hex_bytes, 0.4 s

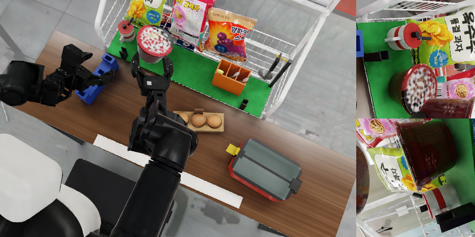R -92 1071 499, -13 15 98, -94 -34 -7, 85. L -246 1083 466, 44 64 64, 82 1 -57, 92. Camera 1249, 0 97 24, 100 0 0

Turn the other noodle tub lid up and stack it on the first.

7AA7CAA017BE8645EC310800800800800800800000
